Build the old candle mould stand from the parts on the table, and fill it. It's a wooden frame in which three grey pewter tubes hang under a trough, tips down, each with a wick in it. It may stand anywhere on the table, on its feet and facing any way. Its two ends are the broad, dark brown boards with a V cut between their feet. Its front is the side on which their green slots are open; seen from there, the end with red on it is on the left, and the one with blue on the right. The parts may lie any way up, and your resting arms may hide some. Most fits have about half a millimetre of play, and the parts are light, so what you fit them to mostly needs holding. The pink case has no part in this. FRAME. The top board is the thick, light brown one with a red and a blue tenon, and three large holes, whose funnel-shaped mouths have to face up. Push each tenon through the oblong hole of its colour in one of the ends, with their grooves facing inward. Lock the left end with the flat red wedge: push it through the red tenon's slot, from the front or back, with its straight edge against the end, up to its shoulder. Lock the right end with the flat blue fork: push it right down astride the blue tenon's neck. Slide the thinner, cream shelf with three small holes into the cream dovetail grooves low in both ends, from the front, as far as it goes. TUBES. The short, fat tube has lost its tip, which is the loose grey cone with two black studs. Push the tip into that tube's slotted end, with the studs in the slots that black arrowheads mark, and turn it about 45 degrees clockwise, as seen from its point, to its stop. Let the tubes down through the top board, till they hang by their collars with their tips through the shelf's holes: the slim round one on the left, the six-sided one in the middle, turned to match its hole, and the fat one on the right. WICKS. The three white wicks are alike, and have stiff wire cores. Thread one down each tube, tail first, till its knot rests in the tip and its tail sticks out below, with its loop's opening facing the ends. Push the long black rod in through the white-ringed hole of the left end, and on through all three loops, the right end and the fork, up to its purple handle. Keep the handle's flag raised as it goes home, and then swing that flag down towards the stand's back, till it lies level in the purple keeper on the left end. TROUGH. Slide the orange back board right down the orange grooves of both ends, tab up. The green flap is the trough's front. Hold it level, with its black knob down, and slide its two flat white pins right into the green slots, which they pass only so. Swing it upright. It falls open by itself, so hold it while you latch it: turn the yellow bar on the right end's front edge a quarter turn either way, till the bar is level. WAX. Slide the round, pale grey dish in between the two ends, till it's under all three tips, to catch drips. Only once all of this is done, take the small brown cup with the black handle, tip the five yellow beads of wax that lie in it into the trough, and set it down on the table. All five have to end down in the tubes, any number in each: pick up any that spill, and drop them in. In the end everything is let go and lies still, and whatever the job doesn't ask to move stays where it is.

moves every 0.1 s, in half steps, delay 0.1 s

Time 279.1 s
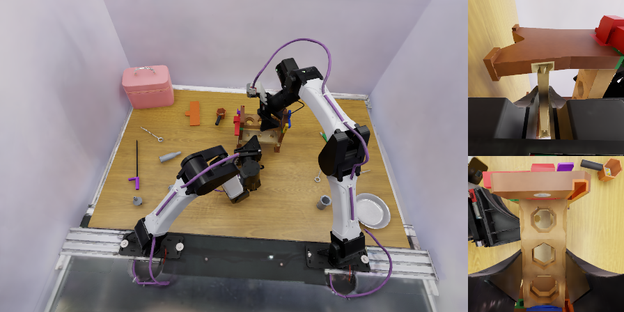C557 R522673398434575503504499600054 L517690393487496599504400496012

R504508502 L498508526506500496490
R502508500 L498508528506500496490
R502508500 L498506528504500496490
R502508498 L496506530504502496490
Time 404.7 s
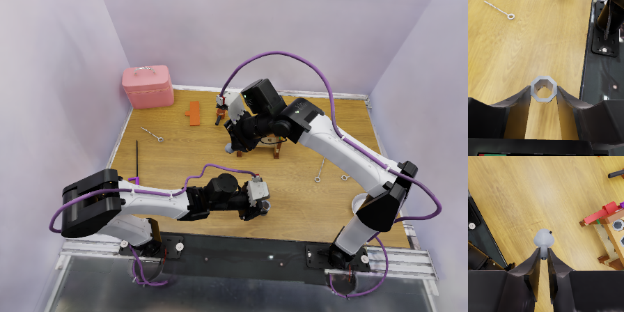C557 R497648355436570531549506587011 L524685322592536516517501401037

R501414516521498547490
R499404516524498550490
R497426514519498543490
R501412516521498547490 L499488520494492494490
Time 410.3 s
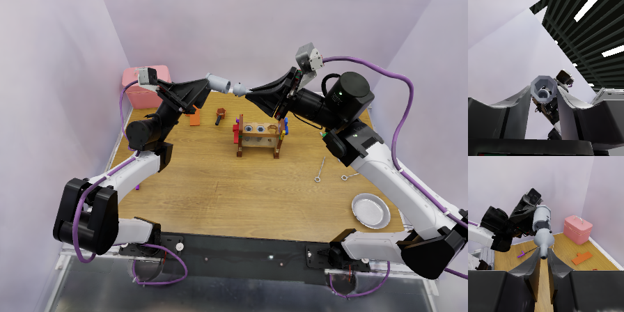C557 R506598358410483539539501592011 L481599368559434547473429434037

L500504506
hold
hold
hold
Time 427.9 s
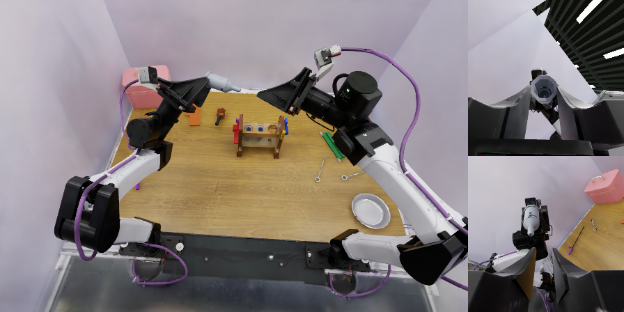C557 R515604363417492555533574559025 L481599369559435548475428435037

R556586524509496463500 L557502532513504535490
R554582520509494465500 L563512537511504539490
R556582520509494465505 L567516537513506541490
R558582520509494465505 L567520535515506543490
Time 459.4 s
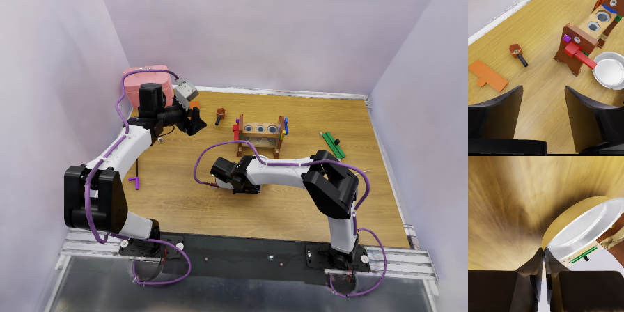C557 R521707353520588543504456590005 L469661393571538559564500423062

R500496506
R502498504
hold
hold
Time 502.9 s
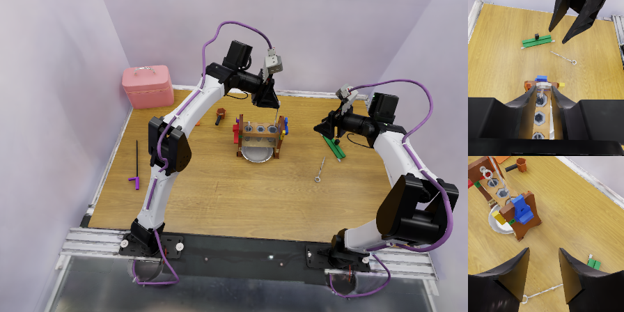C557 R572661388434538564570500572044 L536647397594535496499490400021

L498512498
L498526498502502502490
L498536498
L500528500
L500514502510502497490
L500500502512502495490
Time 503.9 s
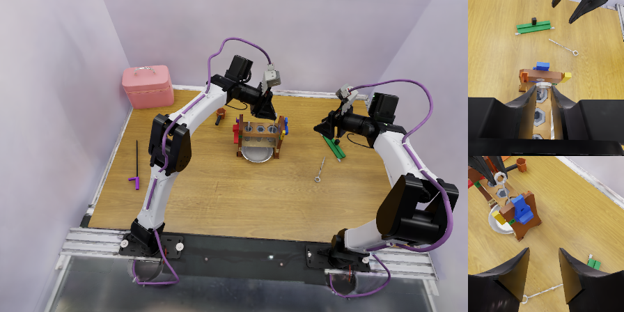C557 R572661388434538564570500572044 L536661396592539493499484401021

L498474498514500493490
L498474498514500493490
L498468500514500493490
L498460498514500493490
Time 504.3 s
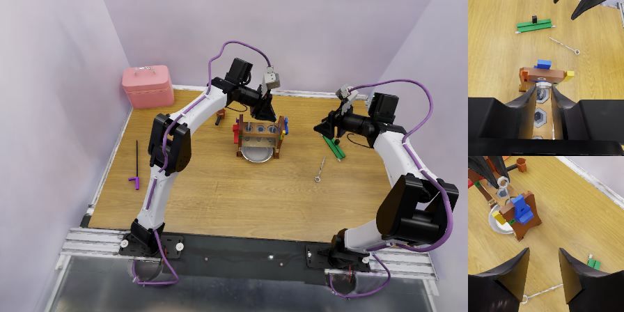C557 R572661388434538564570500572044 L536664397592539493499484401021

L498454498514500493490
L498456498514500493490
L496456498514500493490
L496456498514500493490
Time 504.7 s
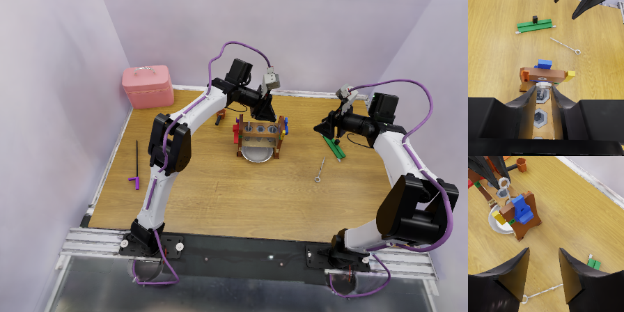C557 R572661388434538564570500572044 L536664397592538494499485401021

L496460498512500495490
L498472498510500495490
L500492500
L500510502
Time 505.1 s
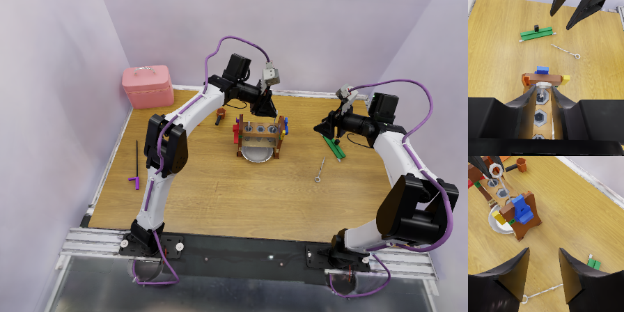C557 R572661388434538564570500572044 L535657396593535496499491400020

L500516504
L500514502
L500514502
L502514502
L500512502
L500512502
L500512502
L500512502
L502512500
L502512500
L502510500
L500510502
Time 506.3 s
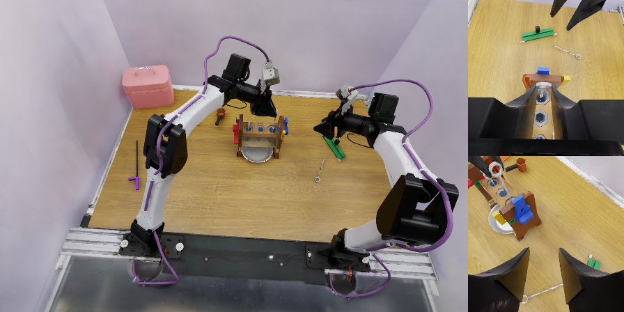C557 R572661388434538564570500572044 L535657396593535496499492400020

L500506500
hold
hold
hold
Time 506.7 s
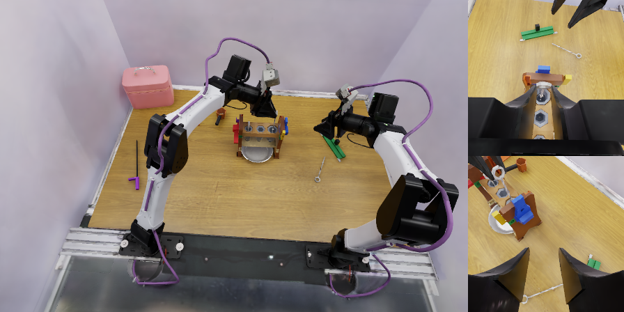C557 R572661388434538564570500572044 L536659397593536496499491400020

hold
L500508498
L500520498500502500490
L500528498
L502524502
L502522504506502496490
L504520506508502495490
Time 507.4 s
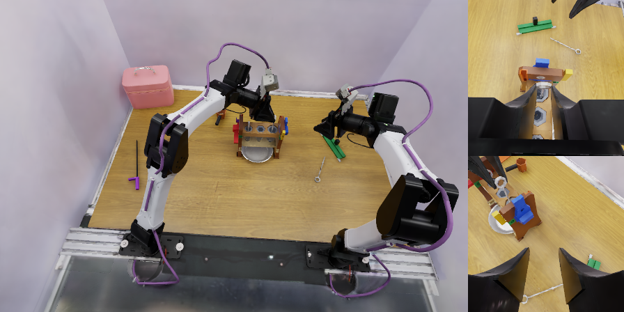C557 R572661388434538564570500572044 L535664396593538495499488401020

L504520506508502495490
L502522502506502496490
L502516500
L500518500
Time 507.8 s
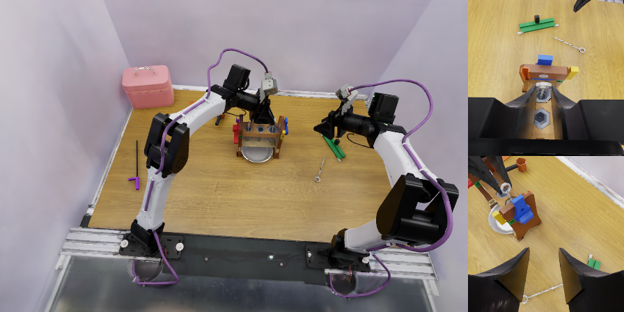C557 R572661388434538564570500572044 L535668396593537495499491400020

L502510500
L502512500
L502512500
L502514500
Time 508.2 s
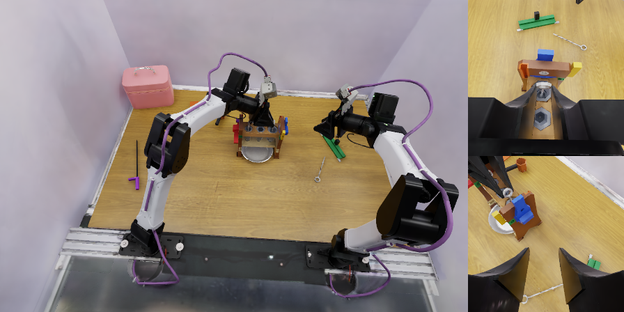C557 R572661388434538564570500572044 L535671396593536495499491400020

L502516500
L502514500
L502508500
L502504500
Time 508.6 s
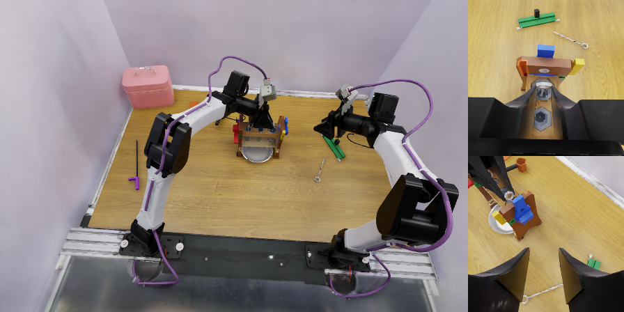C557 R572661388434538564570500572044 L535673396593536495499491400020

hold
hold
hold
hold
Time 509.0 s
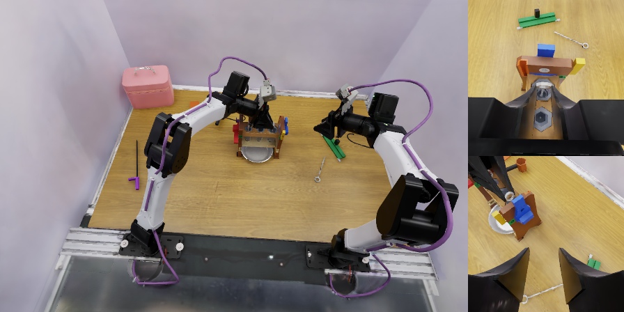C557 R572661388434538564570500572044 L535674396593536496499492400020

hold
hold
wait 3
L502498498500500500522
L502498500500500500522
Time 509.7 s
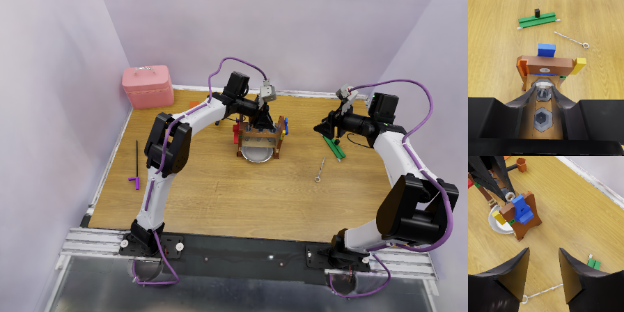C557 R572661388434538564570500572044 L535674396593536496498492400021

L500498500500500500520
hold
hold
hold
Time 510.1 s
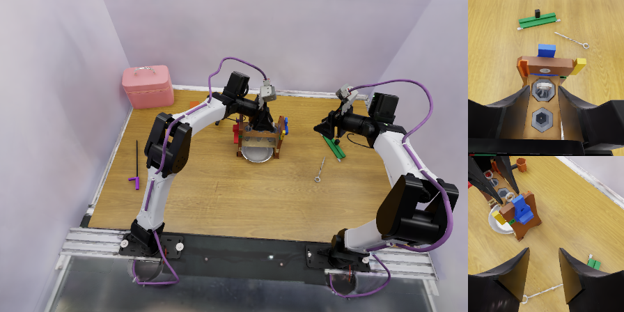C557 R572661388434538564570500572044 L535674397593536496498492400041

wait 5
R500508498494506498479 L494486500
R502516494488514499479 L486474503
R505526488480526497484 L482460503
R513536483472536496500 L480444501
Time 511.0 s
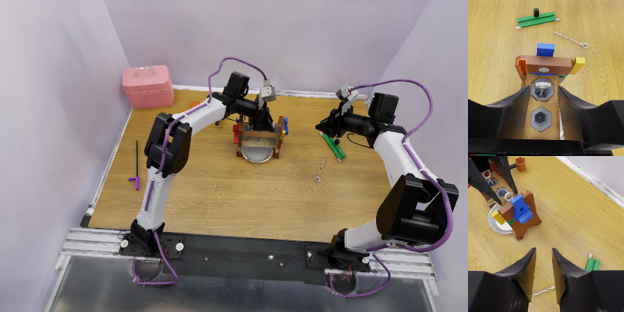C557 R572662388435539565571501570025 L535674396593536495498491400041

R513538481469538494500 L457434511504492500500
R515540483470538496500 L431428517506484500500
R517542483470538496500 L417424520508480501500
R519542483470538496500 L405420517510474501500
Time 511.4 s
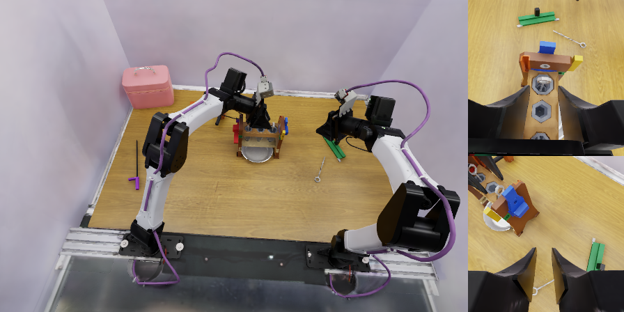C557 R574665386446547569581507559024 L531670397593537496501488401041

R517540483472536496500 L401428515512472501500
R517538481472536496500 L397446514510468503500
R516538479472536496500 L395458516510464505500
R516538479472536496500 L395462518510462505500
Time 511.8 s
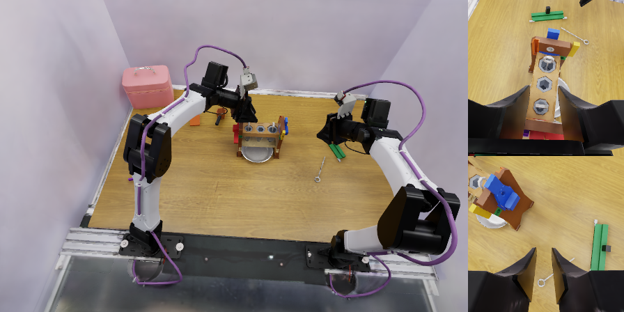C557 R576669384456556570588511546024 L517663398592537507511490401041

R516538479474536496500 L395462516512460503500
R516538479474536496500 L397462512514460503500
R518538479473536494500 L396464510514458503500
R518536479473536494500 L396466508514458503500
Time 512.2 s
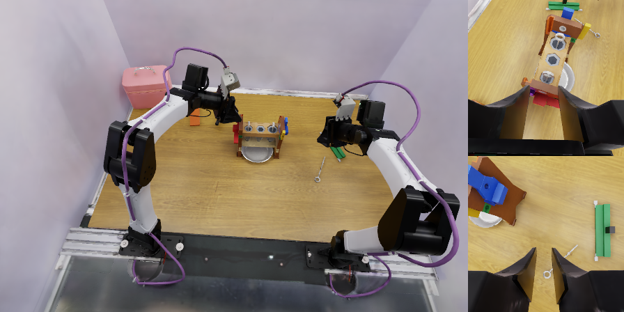C557 R577673381467564569594515532024 L502662398589540521527491404041

R518536479473536494500 L396472504514458503500
R518536479473536494500 L396478500514458501500
R518536479473536494500 L396482498514458503500
R519536481473538494500 L397486494514458503500
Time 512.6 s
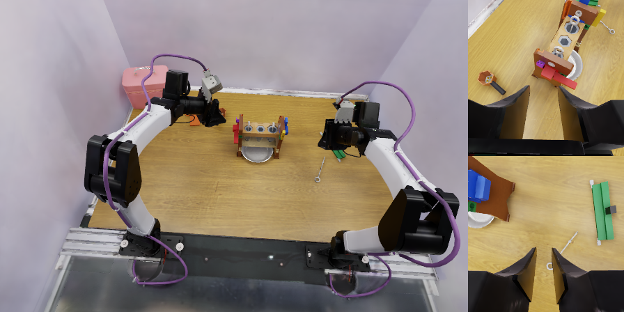C557 R579677378477572566597516517024 L487662396584541537543493410041

R519536483473538494500 L399488491514456503500
R521538482473538494500 L401494487514456503500
R523540482469540492500 L427490495512466501500
R525538480467544490500 L454482507512476501500
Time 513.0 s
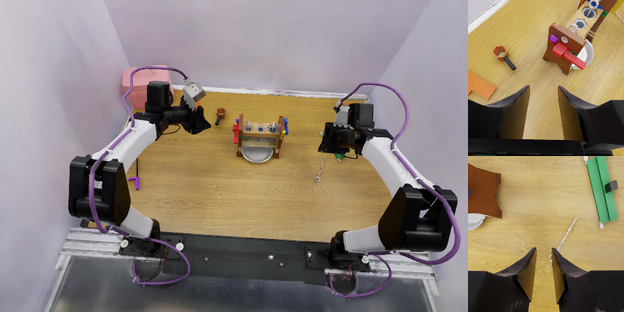C557 R580682375486579560599516501024 L474664391576541551557496418041

R525538480467548490500 L477480516510484501500
R527536480467550488500 L485484515508488501500
R528536478467550486500 L485486513508490501500
R530536478467552486500 L485486511508490501500
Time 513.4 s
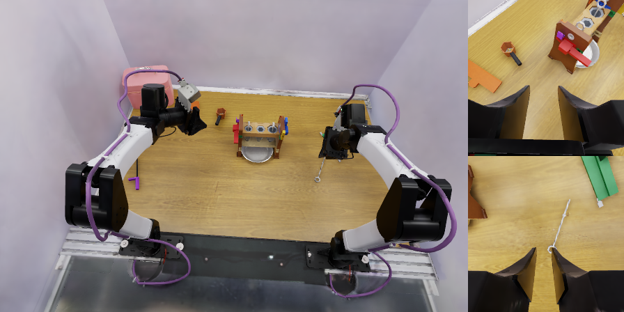C557 R583688371498588548597513481024 L471663391573540555561497421041

R527538486473542486500 L487488509506492502500
R525536492481532487500 L490490507504494500500
R522530500489522489500 L494492502
R518524505493516488500 L498496502
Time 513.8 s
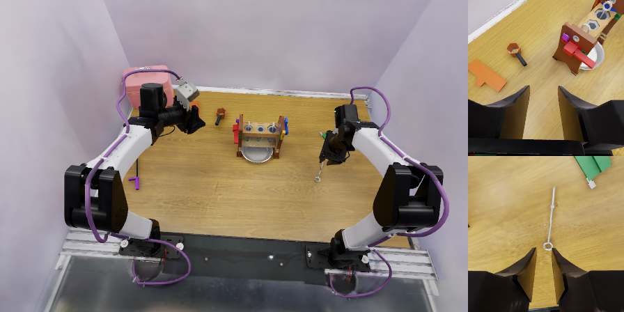C557 R585693369507593536593507464024 L470662393571539559564500423041

R519522507495512490500
R519524509495510490500
R519526509497510490500
R519526509497510490500
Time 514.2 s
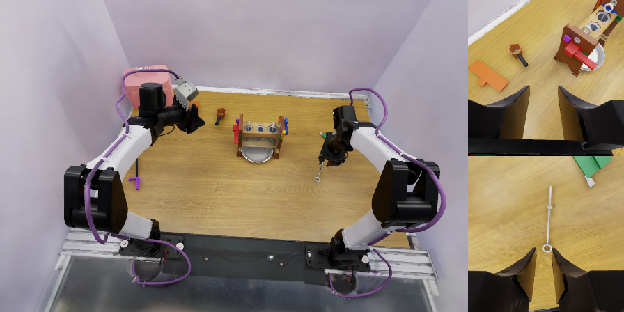C557 R585696369509594533592505461024 L469661393571539559564500423041

R517524509497510490500
R516522505495508490500
R516520501495508490500
R516516501497508490500
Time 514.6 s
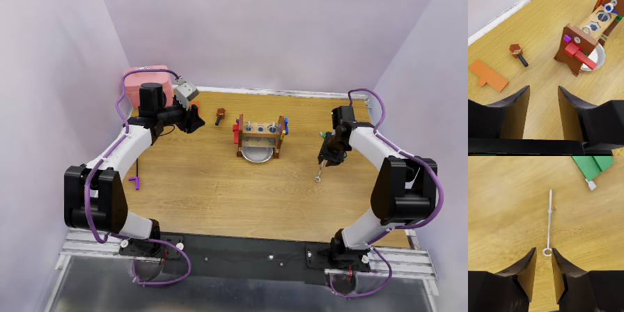C557 R586697370509594533591505460024 L469661393571539559564500423041

R516512501497508490500
R514512501497508490500
R514512499497506490500
R512512499497506492500
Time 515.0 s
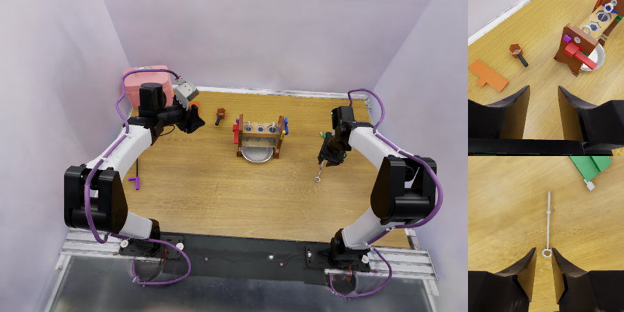C557 R586698370511594533591504459024 L469661393571539559564500423041

R510508499498504494500
R506506498
hold
hold
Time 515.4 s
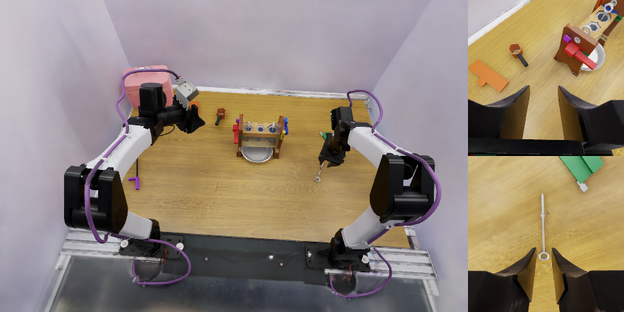C557 R588699370515594531590501456024 L469661393571539559564500423041

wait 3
R498508504
R498516506
R499522510
R499526510
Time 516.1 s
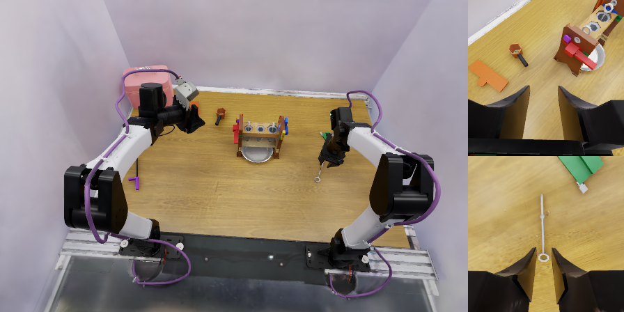C557 R588700370515594531590500456024 L469661393571539559564500423041

R501528514
R503528516
R503522514
R501518514
